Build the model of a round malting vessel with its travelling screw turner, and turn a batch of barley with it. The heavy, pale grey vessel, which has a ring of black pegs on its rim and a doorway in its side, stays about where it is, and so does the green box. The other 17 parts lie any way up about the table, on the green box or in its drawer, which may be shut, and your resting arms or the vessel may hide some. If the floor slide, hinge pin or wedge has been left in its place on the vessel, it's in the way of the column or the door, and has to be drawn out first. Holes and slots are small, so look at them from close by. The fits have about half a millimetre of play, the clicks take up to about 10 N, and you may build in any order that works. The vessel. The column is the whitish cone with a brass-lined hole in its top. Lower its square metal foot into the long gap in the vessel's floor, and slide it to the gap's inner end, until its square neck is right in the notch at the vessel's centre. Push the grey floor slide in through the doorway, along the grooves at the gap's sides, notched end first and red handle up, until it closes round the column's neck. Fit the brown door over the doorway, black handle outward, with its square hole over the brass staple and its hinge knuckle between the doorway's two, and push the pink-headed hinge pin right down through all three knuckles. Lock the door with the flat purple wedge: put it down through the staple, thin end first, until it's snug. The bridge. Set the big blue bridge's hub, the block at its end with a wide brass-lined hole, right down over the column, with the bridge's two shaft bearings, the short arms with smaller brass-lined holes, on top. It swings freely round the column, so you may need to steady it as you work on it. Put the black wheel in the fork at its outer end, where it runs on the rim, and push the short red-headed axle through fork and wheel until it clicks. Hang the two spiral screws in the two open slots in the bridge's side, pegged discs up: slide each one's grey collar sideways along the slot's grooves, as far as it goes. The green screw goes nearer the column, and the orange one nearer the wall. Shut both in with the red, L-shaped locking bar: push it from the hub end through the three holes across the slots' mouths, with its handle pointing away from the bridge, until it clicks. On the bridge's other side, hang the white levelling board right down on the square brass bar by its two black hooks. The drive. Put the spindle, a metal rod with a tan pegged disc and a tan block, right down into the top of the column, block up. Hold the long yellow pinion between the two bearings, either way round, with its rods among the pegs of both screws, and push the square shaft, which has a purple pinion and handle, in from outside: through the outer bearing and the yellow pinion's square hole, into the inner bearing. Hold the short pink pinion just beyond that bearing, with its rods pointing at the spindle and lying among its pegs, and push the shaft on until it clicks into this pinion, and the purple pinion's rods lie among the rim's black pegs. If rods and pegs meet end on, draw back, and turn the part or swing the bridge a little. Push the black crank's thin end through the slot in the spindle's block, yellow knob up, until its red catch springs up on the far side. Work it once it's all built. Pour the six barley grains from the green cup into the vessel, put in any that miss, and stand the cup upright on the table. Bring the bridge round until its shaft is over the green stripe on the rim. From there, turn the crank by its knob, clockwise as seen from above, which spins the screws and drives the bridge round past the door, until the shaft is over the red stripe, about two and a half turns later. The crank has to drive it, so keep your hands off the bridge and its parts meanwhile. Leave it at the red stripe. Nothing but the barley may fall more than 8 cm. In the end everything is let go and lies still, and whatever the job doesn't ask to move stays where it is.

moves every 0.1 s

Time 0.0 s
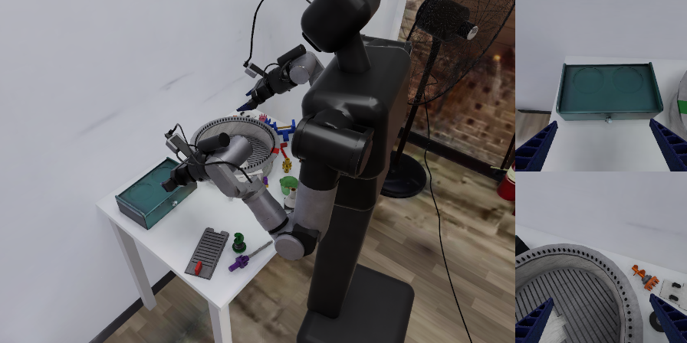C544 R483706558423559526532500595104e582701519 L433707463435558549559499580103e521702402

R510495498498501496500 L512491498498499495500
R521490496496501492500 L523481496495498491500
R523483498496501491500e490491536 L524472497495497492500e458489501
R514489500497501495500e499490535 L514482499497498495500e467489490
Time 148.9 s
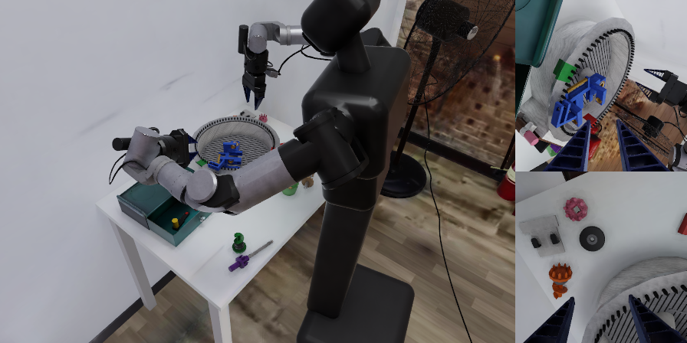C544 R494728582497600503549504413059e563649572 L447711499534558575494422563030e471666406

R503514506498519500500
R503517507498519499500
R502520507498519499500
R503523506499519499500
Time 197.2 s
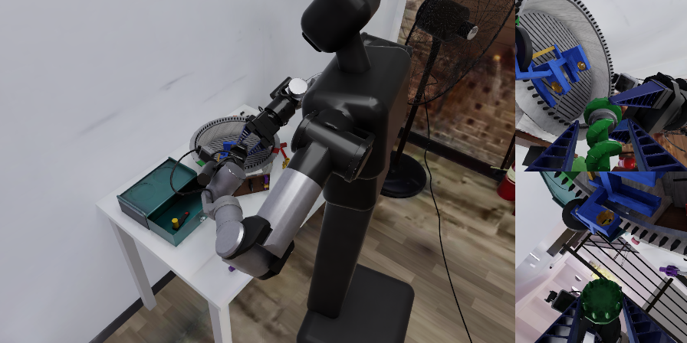C544 R483714495429536439565567465044e592673563 L483712494509537593540413530055e491670367

L501497493
L500498493
L501498494
L500498494
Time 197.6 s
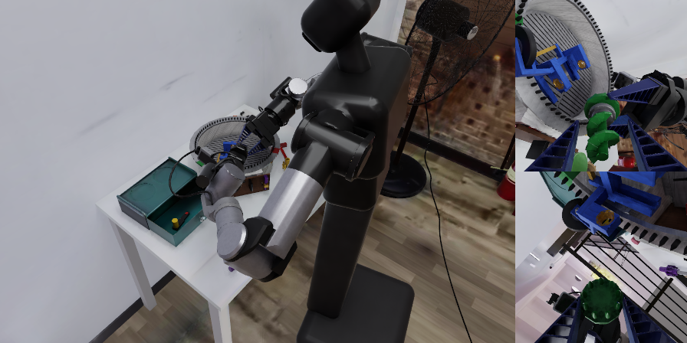C544 R483714495429536439565567465044e592673563 L483711492509537593540413530055e492668365

L500499494
L500499493
L501499496
hold
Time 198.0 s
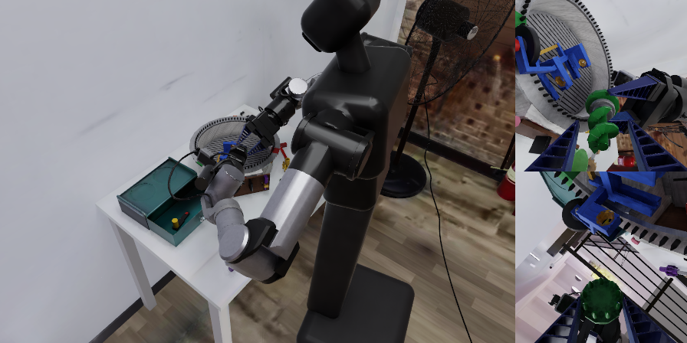C544 R483714495429536439565567465044e592673563 L483710490509537593540413530055e492667363

hold
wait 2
R501497503507497504490 L494493499499497507500
R501495506513494508490 L488486499498493514500
R501495506515493510490 L490484501499495517500
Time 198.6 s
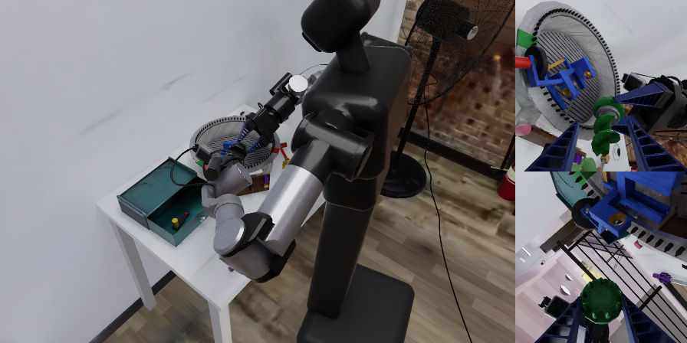C544 R483712497430538440561576477044e591670565 L479708489499539592548420535055e491663362

R502496506515493510490 L491485501500496519500
R502496507515493510490 L487489501502496519493
R502497507515493510490 L487494500503498518493
R501498507516493510490 L487499499503500517493
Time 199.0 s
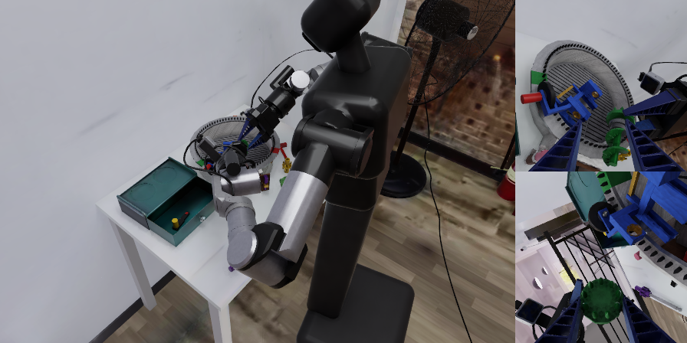C544 R484711500430542441550587502044e591666567 L474704489485534593568435535048e496667360

R501499506516493509490 L487499500504502517500
R502500505515493509490 L487503499503505516500
R502501506515493509490e503496502 L488505499503507516500
R502502507515493509490e503497501 L488505499502509516500
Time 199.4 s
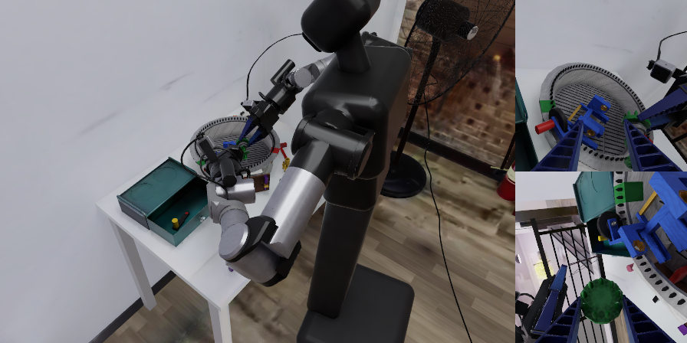C544 R484711502431546444536589528044e591663569 L469704490486524596584452524046e492662361

R502501507515494510490 L489507499501510515500
R503502507516494509490 L487507499500511514492
R503502506516494509490 L488509499499512513492
R502502506516494509490 L488509498498514513500
